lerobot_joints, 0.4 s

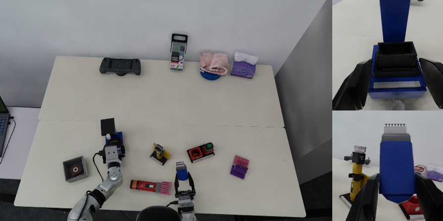R joints -2 -26 42 0 -10 -33 -45, 265 -75 115, 92 19 35, 13 -97 18, 40. L joints -40 52 -55 9 -70 -10 43, 396 223 62, 94 19 -30, 19 -98 -1, 58. Camera 26 -6 1099, 47 1 -88, 4 -100 1
{"right_j1.pos": -2.3, "right_j2.pos": -25.9, "right_j3.pos": 41.9, "right_j4.pos": 0.1, "right_j5.pos": -10.3, "right_j6.pos": -32.9, "right_j7.pos": -45.1, "right_grip.pos": 49, "left_j1.pos": -39.9, "left_j2.pos": 52.5, "left_j3.pos": -55.1, "left_j4.pos": 9.3, "left_j5.pos": -69.7, "left_j6.pos": -9.8, "left_j7.pos": 42.7, "left_grip.pos": 71}

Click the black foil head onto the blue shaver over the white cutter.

{"right_j1.pos": -2.3, "right_j2.pos": -25.9, "right_j3.pos": 41.9, "right_j4.pos": 0.1, "right_j5.pos": -10.3, "right_j6.pos": -32.9, "right_j7.pos": -45.1, "right_grip.pos": 0, "left_j1.pos": -41.8, "left_j2.pos": 50.7, "left_j3.pos": -54.6, "left_j4.pos": 13.7, "left_j5.pos": -70.3, "left_j6.pos": -9.6, "left_j7.pos": 40.1, "left_grip.pos": 72}
